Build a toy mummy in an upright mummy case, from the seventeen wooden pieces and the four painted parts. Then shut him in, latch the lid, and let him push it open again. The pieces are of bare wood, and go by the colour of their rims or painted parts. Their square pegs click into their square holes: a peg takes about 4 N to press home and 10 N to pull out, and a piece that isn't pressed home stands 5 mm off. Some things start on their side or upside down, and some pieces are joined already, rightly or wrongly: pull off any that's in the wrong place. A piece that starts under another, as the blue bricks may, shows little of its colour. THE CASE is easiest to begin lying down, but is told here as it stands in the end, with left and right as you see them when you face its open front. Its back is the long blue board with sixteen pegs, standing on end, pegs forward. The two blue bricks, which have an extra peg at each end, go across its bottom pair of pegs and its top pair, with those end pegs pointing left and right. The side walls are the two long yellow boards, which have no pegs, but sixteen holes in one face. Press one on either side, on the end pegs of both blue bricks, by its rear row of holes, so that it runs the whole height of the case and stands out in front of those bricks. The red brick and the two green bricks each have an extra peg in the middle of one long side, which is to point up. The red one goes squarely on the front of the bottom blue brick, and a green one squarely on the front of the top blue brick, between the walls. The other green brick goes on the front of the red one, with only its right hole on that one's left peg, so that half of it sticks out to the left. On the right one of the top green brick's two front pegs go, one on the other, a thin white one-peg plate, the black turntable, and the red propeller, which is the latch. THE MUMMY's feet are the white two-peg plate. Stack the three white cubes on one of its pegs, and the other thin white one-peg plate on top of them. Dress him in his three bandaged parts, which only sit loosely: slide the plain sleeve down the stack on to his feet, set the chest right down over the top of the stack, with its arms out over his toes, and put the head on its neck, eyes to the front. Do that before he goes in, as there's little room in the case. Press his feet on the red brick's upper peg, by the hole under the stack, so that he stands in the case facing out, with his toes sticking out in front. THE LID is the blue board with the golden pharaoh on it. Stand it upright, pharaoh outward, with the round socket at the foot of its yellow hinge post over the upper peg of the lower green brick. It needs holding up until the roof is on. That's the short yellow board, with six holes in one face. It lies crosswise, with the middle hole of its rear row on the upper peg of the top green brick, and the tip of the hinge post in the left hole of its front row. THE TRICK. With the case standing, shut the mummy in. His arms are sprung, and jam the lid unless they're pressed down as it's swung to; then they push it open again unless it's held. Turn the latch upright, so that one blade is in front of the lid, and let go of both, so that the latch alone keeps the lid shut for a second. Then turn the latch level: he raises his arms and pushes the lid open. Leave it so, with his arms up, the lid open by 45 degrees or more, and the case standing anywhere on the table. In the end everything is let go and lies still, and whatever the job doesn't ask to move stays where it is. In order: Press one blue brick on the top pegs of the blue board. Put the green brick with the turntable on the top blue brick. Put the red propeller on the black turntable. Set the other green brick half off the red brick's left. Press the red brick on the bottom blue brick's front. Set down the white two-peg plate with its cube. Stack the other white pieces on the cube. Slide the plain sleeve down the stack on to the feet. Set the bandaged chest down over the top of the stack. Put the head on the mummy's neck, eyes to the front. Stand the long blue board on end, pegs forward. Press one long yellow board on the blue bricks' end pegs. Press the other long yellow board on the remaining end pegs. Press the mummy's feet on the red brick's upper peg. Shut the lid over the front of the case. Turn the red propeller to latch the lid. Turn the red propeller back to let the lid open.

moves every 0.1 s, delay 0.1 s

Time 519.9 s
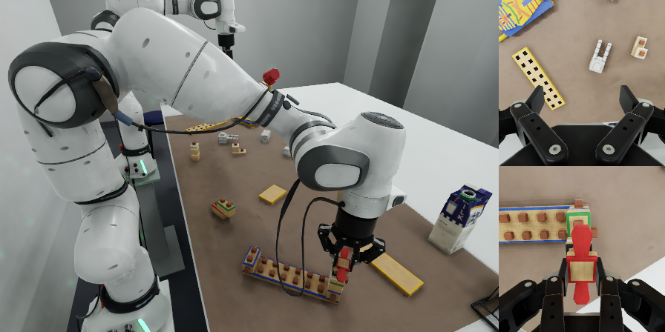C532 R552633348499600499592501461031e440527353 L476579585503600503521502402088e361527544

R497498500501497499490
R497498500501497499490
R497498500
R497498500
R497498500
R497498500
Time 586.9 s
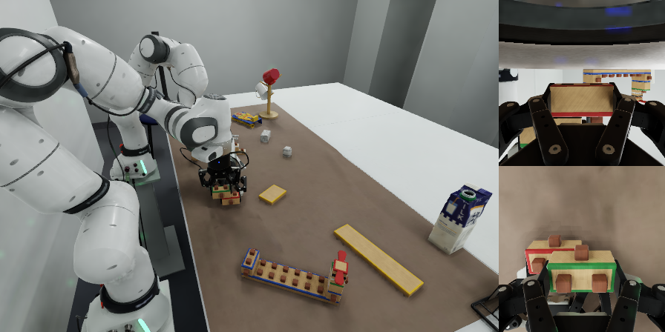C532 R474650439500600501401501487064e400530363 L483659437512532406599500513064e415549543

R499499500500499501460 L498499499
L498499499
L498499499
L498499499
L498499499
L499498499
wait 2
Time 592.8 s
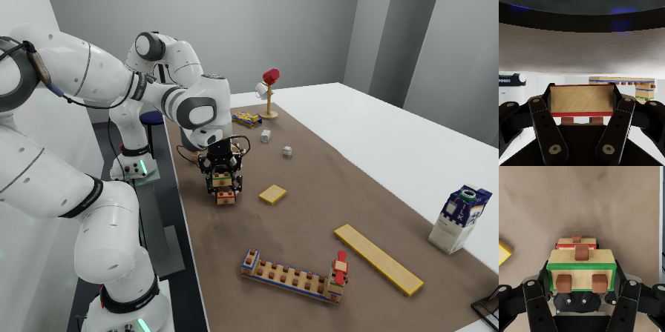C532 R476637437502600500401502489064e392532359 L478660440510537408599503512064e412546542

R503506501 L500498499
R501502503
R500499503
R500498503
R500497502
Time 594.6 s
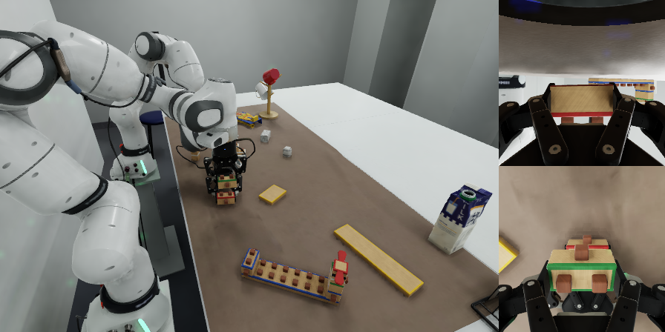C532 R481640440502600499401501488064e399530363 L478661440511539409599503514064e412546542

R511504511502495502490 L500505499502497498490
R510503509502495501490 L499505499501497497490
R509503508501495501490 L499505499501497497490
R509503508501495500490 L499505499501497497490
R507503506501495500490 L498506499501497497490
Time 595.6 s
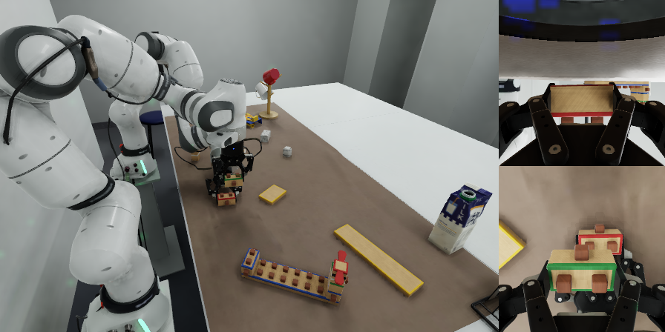C532 R485641444499600500401499485064e408528366 L479662439515540410599501517064e411546541

R502501501 L498503500
L500502501
L501501502
L502500502
hold
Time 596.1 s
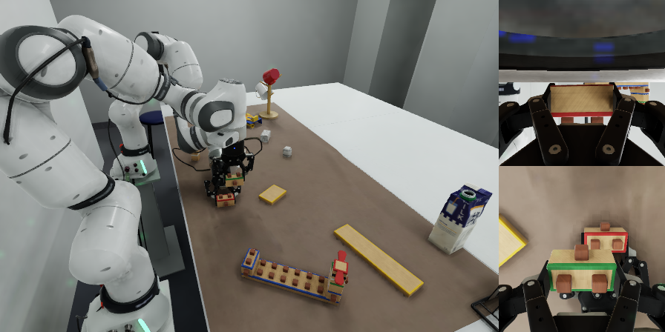C532 R486641444500600501402500482064e408528366 L478663439516541410598500518064e411546541

hold
hold
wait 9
L500499500500500500523
L500499500500500500523
L500499500500500500523
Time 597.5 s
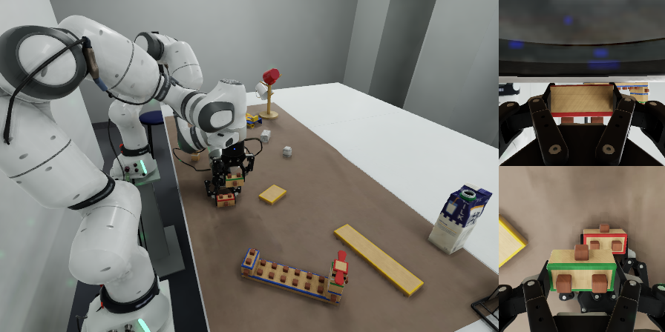C532 R486641444500600501402500482064e408528366 L478663439516541410598500518068e411546541

L500499500500500500516
hold
hold
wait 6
R499508499 L497492514
R499516499 L494484529
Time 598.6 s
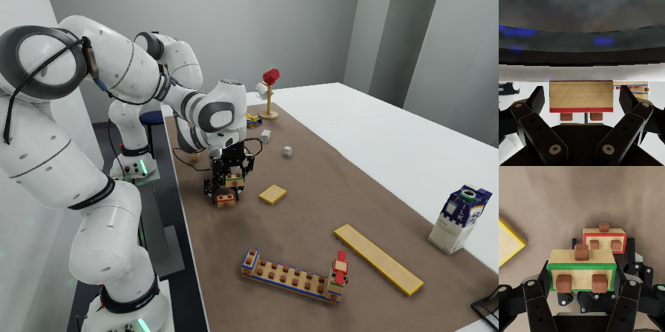C532 R486641444500600501402500483064e408528366 L478662439516541410598500518087e410545541

R499521499 L489466548
R499523500 L483451564
R500518502 L482448572509505496500
R501512503 L482451574517508492500
R502507503 L485460570524511488500
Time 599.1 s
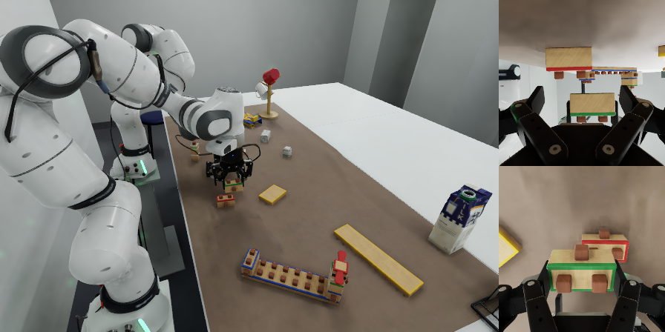C532 R485647443501600501402502482064e409528366 L480647459517542411598494516087e394536543

R503504503 L488468564528513486500
R503503503 L492475562529515485500
R502502503 L495479561529517486500
R502501503 L498482562529518487500
R501500503 L500482563529519488500
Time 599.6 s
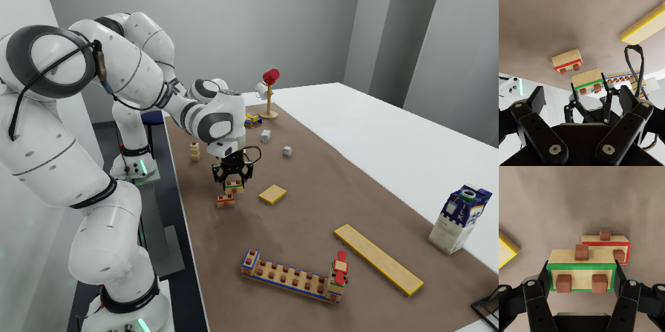C532 R485648443500600501402501482064e411527367 L480634478514564425596472495087e373528540

R502499503 L503480562529520488500
R501498502 L505479561529521489500
L506478561529522491500
R501499498 L507478562528523492500
R500500498 L508478563528525493500
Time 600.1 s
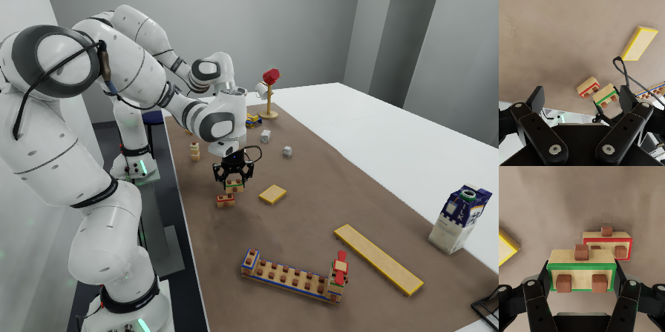C532 R486648445500600502402500483064e412527367 L481625500510585448584465459087e363527538

R500500498 L509478563528527494500
R499500498 L509478564527528496500
L510478564527528497500
L511478565527529499500
L512478565526529501500
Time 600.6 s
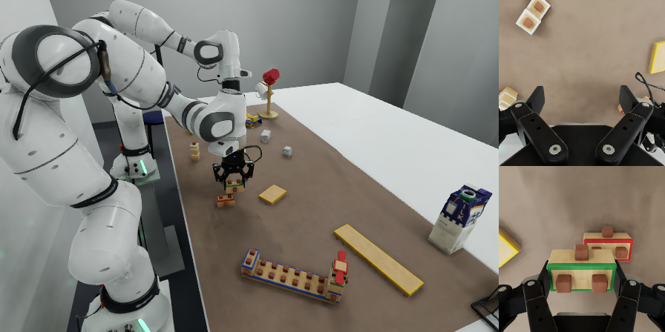C532 R486648444500600501402500483064e412527367 L484614521505597477563479425087e362527538

L512483555522525503500
L513489546517521503500
L513498531511514503500
L512505521507509503500
L511508515505506503500
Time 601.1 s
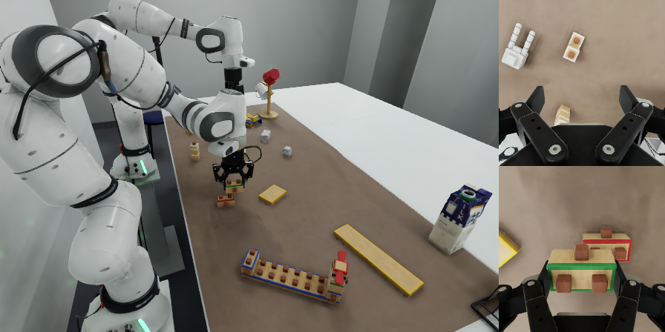C532 R486648444500600501402500483064e412527367 L485605535503600498542497409087e364527538

L510509513504505503500
L509508512504504502500
L509508512503504502500
L508507509502503502500
L507505506
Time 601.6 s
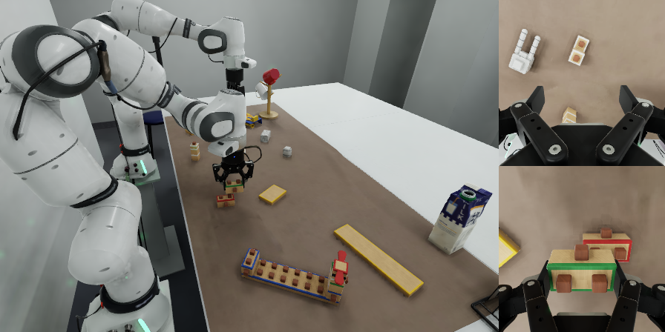C532 R486648444500600501402500483064e412527367 L486607537501600500540500408087e365527539

L504502503
hold
L499498500
L498498500
L497499500
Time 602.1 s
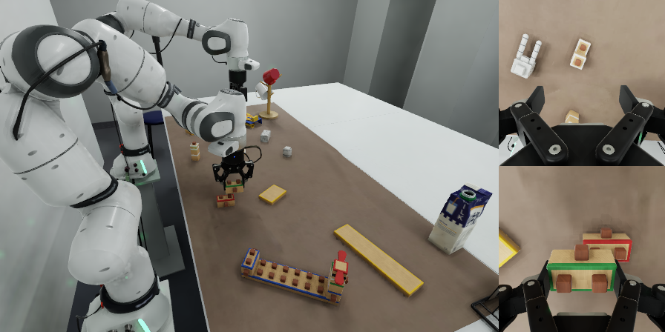C532 R486648444500600501402500483064e412527367 L488608539500600500538500408087e369528541

L497499500
L497499501
L497499501
L497499501
L497499501
L497499501
L497499501
L497500501
L498501500
L498502500
L499502500
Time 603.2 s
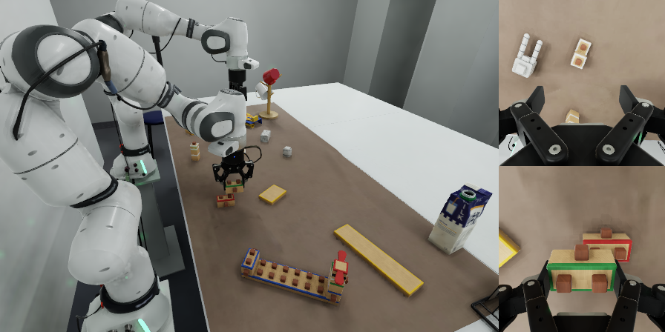C532 R486648444500600501402500483064e412527367 L488607539500600501538501408087e368528540

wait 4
R500504498
R500507496
R500509495
R500510496
R501511498
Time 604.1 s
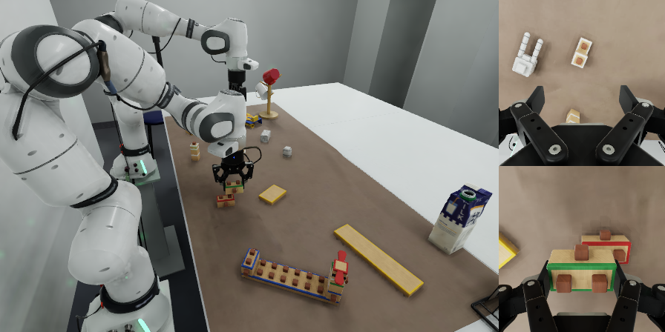C532 R485649443500600500402500483064e412527367 L487608539500600501538501408087e368527540

R502512500
R502514501
R502515501
R501513502
R501512504
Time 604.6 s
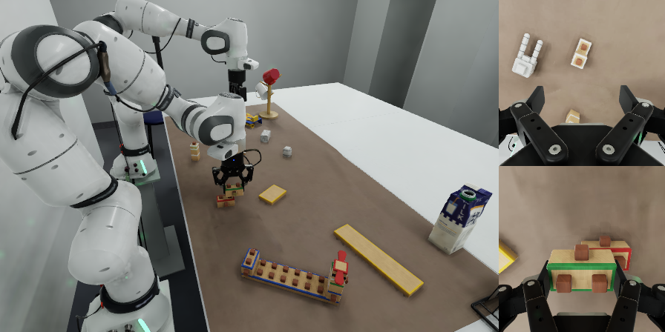C532 R485651442500600500401500483064e412527367 L487608539500600501538501408087e368527540

R501510505
R501510506
R500510505
R500510505
R500509504
R501506503
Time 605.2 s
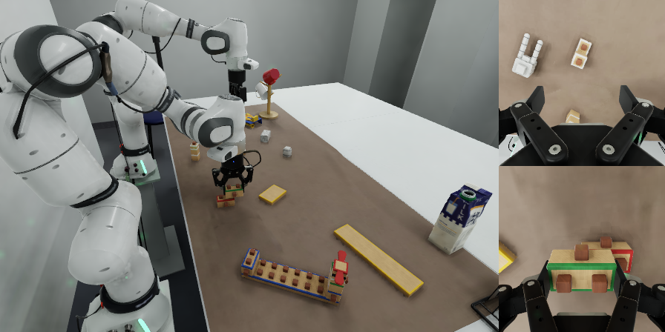C532 R486652442501600501402501482064e413527368 L487608539500600501538501408087e368527540

R500506502
R499506501
R499506501
R499501501
R499496502
R499496502
R499496502
R499496502
R499496502
R499496502
R500497502
R500498501
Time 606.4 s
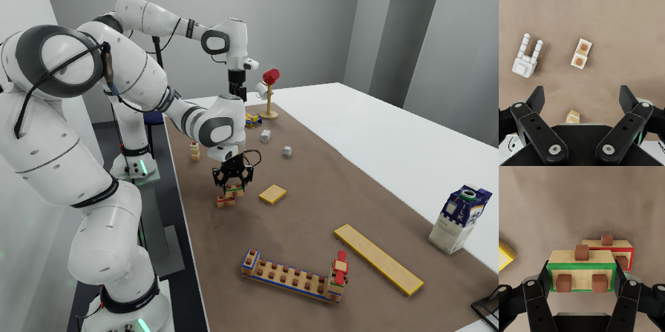C532 R485651443501600501402501482064e413527368 L487608539500600501538501408087e368527540

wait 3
R501503499
R500506499
R500509500
R500509500
R501507500
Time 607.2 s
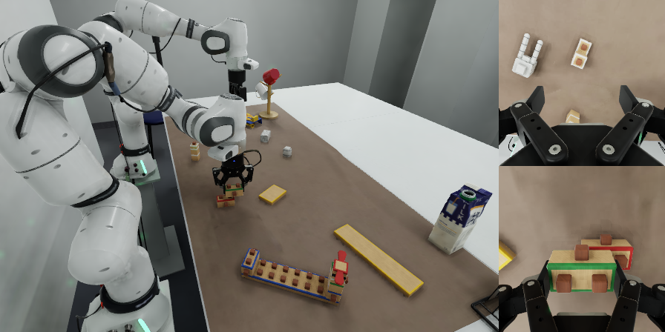C532 R485652443499600501402499483064e414527368 L487608539500600501538501408087e368527540

R501505500
R501505500
R501505500
R501505500
R501505500
R500505499
R500505499
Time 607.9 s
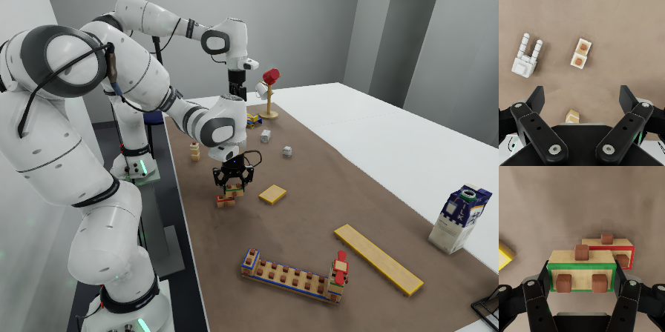C532 R486652444500600501402500483064e415527368 L487608539500600501538501408087e368527540

R499505498
R499505497
R498505497
R498501497
R498497496
R498497496
R498497496
R498497496
R498497496
R498497496
R498497496
R498497496
R498497497
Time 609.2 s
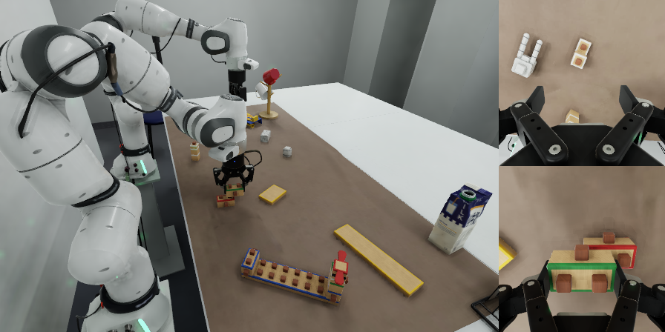C532 R486652444500600502402500483064e414527368 L487608539500600501539501408087e368527540

R499497497
R500497498
R501495500
R501493501
R501493502
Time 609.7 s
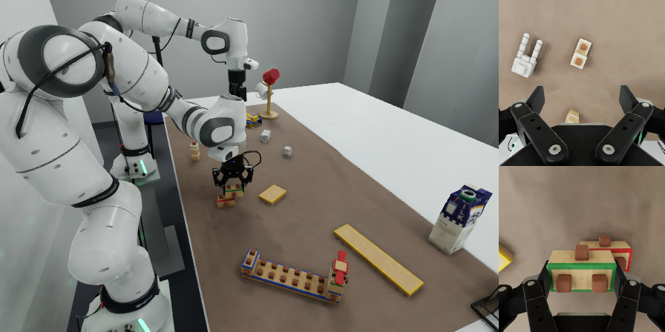C532 R485652442499600500402499483064e414527368 L487608539500600501539501408087e368527540

R502493503
R502494504
R502495504
R502495504
R502495504
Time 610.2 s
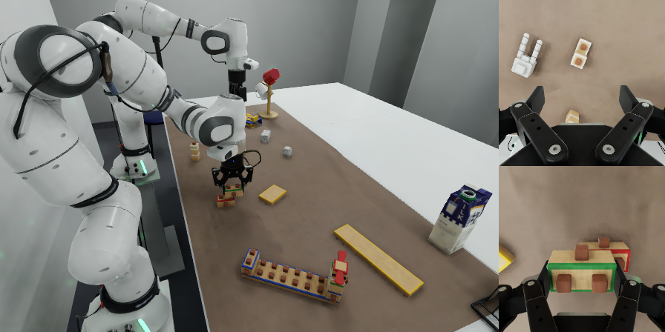C532 R485651442500600500401500483064e413527368 L487608539500600501539501408087e368527540

R501496504
R500497504
R500498504
R500499504
R500500503
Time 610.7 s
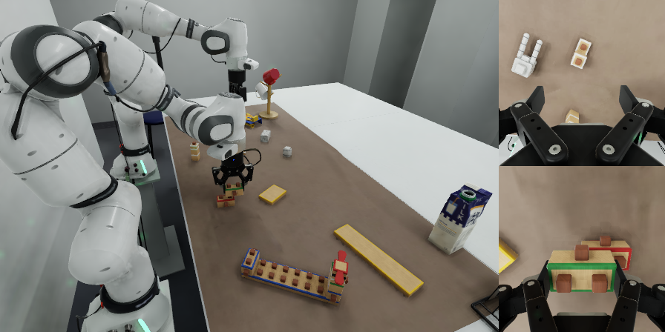C532 R485650442501600500402501483064e412527367 L487608539500600501539501408087e368527540

R500500503
R500500503
R500500502
hold
hold
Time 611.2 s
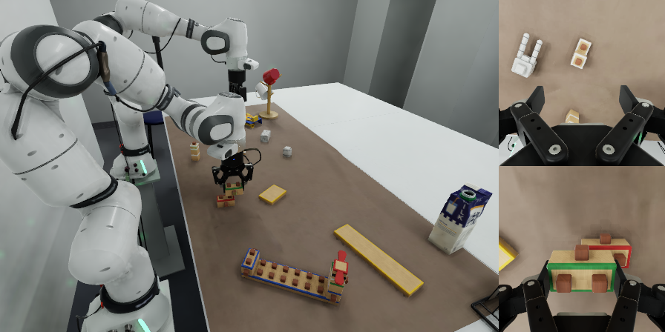C532 R485650443500600501402501483064e412527367 L487608539500600501539501408087e368527540

hold
R501504501
R501507502
R501510502
R501513502
R501515502
R501514501
R500512500
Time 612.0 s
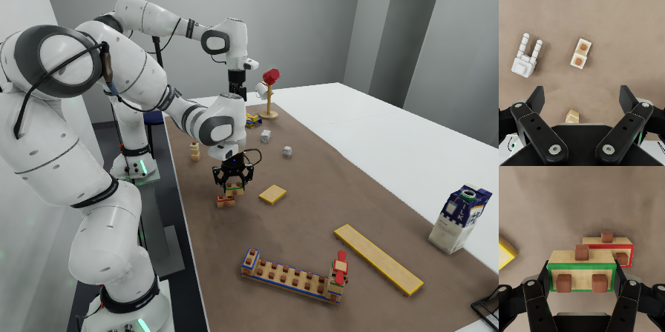C532 R486651444500600502402500483064e413527367 L487608539500600501539501408087e368527540

R501510500
R501509499
R501508499
R501508499
R501508498
R502506497
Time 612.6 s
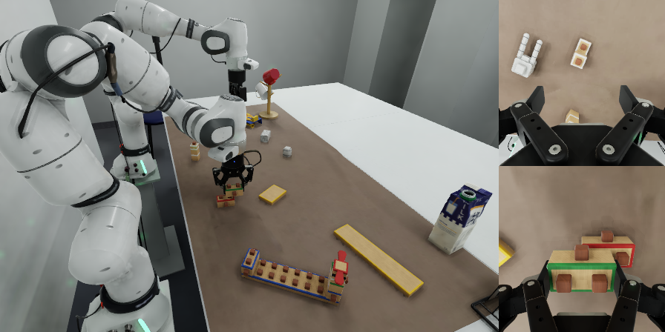C532 R485653444499600502402500482064e415527368 L487608539500600501539501408087e368527540

R502504497
R502502498
hold
hold
hold
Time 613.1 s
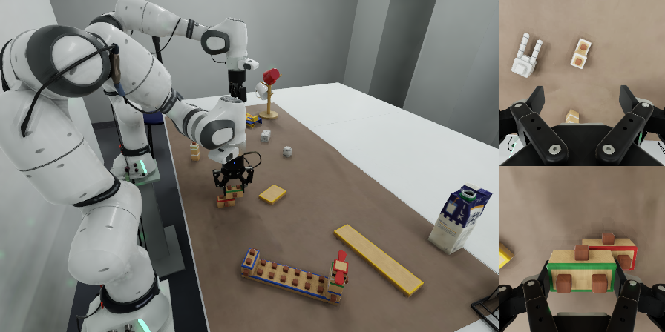C532 R485654444500600501402500482064e416527368 L487608539500600501539501408087e368527540

hold
R499506498499500501490
R497512497
R495516496499499502490
R493518495499499503490
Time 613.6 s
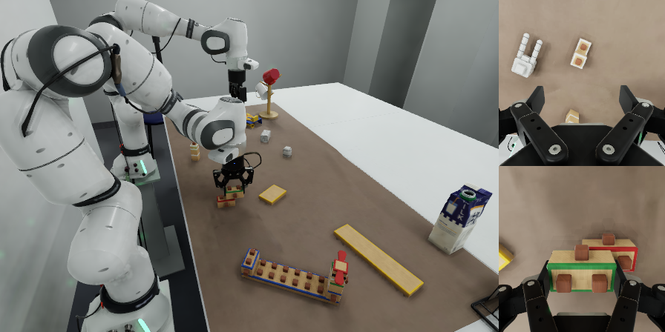C532 R486655444500600501402500482064e416527369 L487608539500600501539501408087e368527540

R492519495499499503490
R490520494499499504490
R490520495500498502490
R489520496500496500490
R490520496502496502490
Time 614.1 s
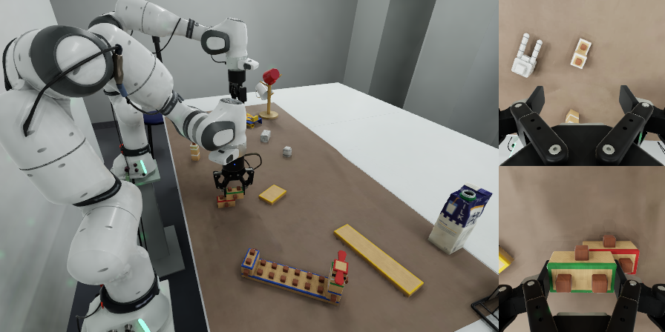C532 R486655443500600500402500482064e417527369 L487608539500600501539501408087e368527540

R490520496503496505490
R489520495501501507490
R489520495498505508490
R489520495497505506490
R489520495495504504490
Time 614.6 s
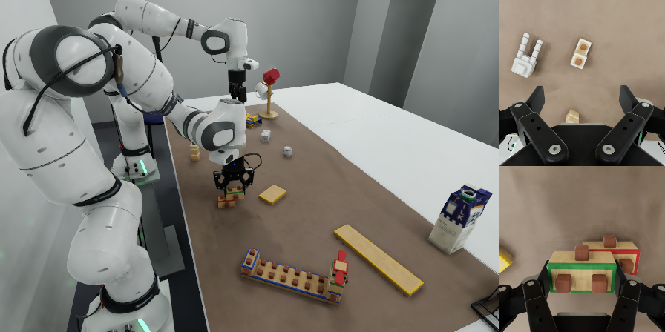C532 R486655443501600500401501483064e417527369 L487608539500600501539501408087e368527540

R490517496498500503490
R490515497501498504490
R493508500503497504490
R496500503503498503490
R497499503503498503490
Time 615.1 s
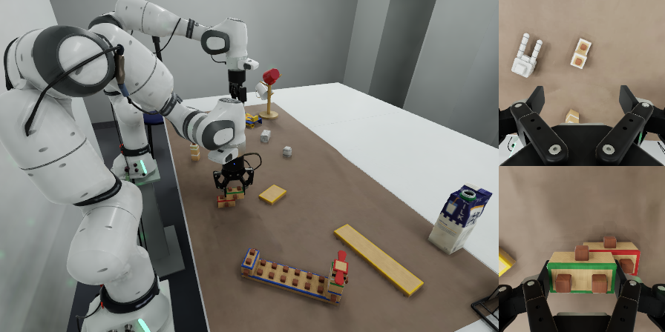C532 R486655443502600498401502484064e417527369 L487608539500600501539501408087e368527540

R497497504504498502490
R497497504504498502490
R497497504504498502490
R497498504503498502490
R496498504503498503490
R496498504503499502490
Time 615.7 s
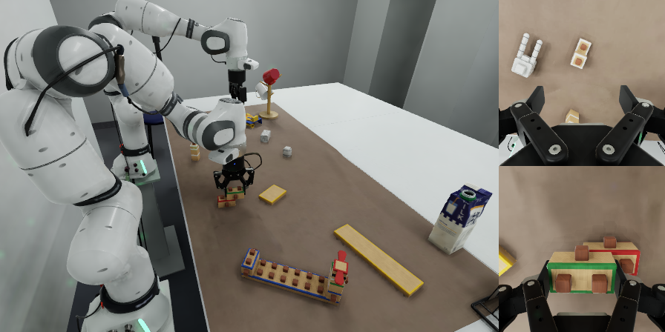C532 R486655443502600499401501483064e417527369 L487608539500600501539501408087e368527540

R496498503
R496498502
R497499501
hold
hold
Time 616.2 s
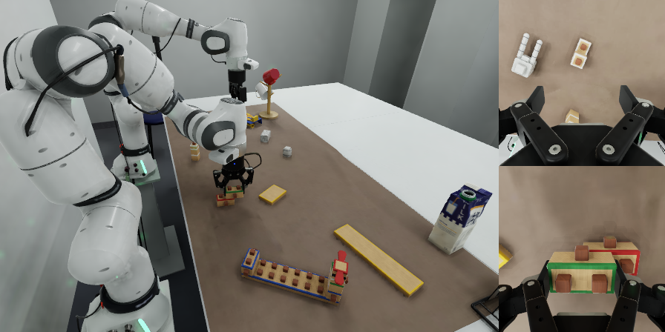C532 R485655444500600501402500482064e417527369 L487608539500600501539501408087e368527540

R501499498
R501499498
R501499499
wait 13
R500485499
R500470498500499500490
R505463478500490501490
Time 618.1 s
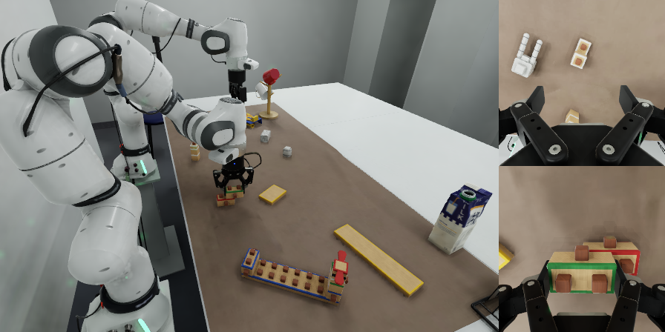C532 R486654444500600501402501482064e415527368 L487608539500600501539501408087e368527540

R511461459500480500490
R516466443500473500490
R516474433500469500490
R514480429500468501490
R513483428500467501490
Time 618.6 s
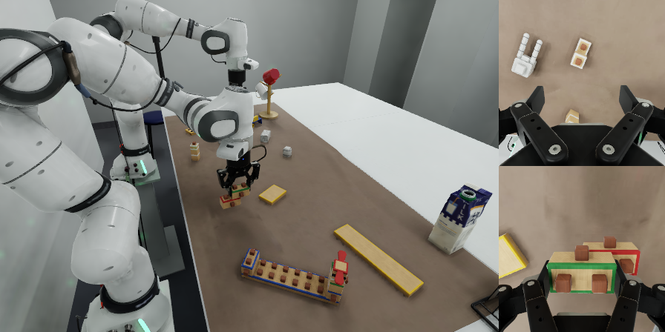C532 R491642427500600502410501456064e403529361 L487608539500600501539501408087e368527540

R514484427499467500490
R516484426498467499490
R516484426497466499490
R516484426497466500490
R516486425497467500490
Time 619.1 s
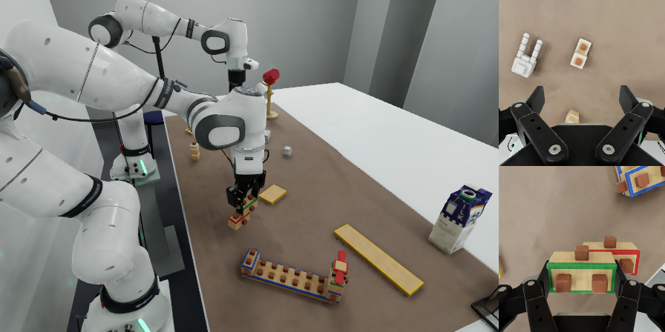C532 R498634398500600503440502420064e394531353 L487608539500600501539501408087e368527540

R517487424497467500490
R513503442497476500490
R507518462497486501490
R502520478496493501490
R503516486496496500490
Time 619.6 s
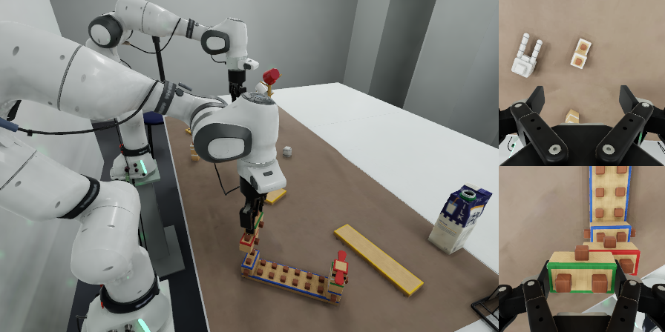C532 R502633382499600504464504407064e392532348 L487608539500600501539501408087e368527540

R505509488496498500490
R506505490496498500490
R506504490496499500490
R506504490496499500490
R506504491497499500490
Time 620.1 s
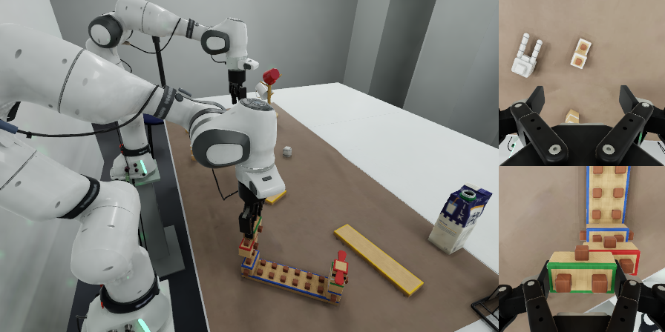C532 R502635380500600502466502406064e393532349 L487608539500600501539501408087e368527540

R505504494
R504503496
R503502498
hold
R501498500
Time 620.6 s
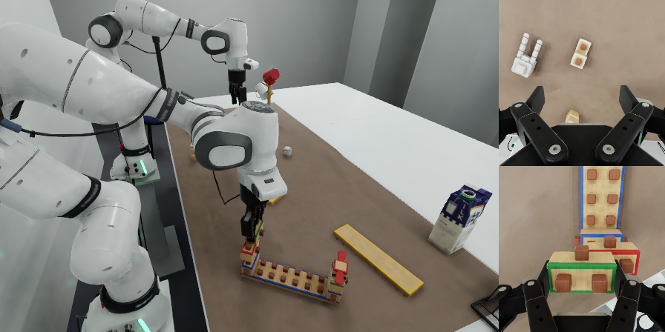C532 R502637378499600501466500406064e394532349 L487608539500600501539501408087e368527540

R501497501
R501497501
R501497501
R500498501
hold
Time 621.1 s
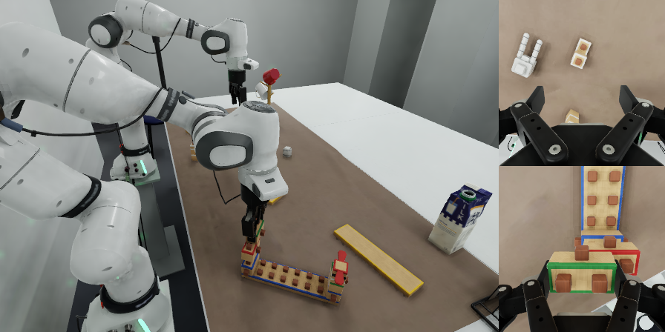C532 R503637379500600501467500406064e394531349 L487608539500600501539501408087e368527540

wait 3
R498504500
R498507500501500499490
R498508500
R498510500
R498512501
R498514501
R498515501
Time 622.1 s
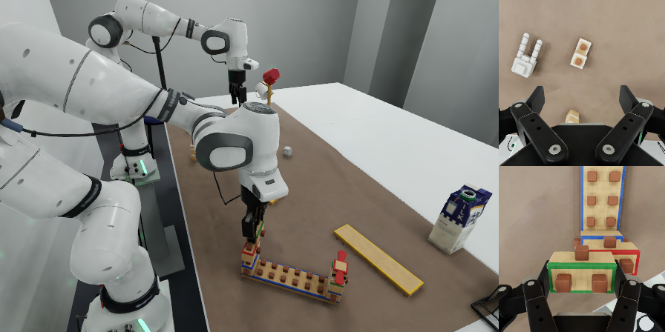C532 R503638378499600501467501406064e394531349 L487608539500600501539501408087e368527540

R499515501
R499512501
R499510502
R499507502
R499506502
